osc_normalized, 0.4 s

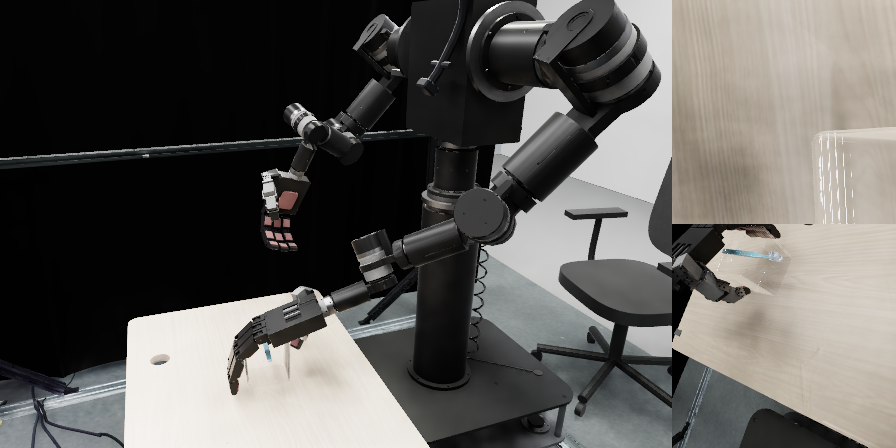R 463 -231 258, 87 30 -39, -40 -1 -91, 80, tips -30 90 162, -5 172 196, -10 196 172, -8 216 143. L 540 147 59, 27 -81 -53, -67 -55 50, 117, tips -33 -92 163, 54 -218 211, 50 -243 185, 48 -261 153. Camera 787 1213 804, -31 -89 -34, -94 33 0

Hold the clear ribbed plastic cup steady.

[0.000, 0.000, 0.000, 0.000, 0.000, 0.000, -0.36, 0.000, 0.000, 0.000, 0.000, 0.000, 0.000, 0.000, 0.000, 0.000, 0.000, 0.000, 0.000, 0.003, -0.003, 0.145, 0.000, 0.000, 0.000, -0.91, 0.005, 0.001, 0.006, -0.008, 0.003, -0.001, -0.008, 0.003, -0.001, -0.009, 0.003, -0.001]
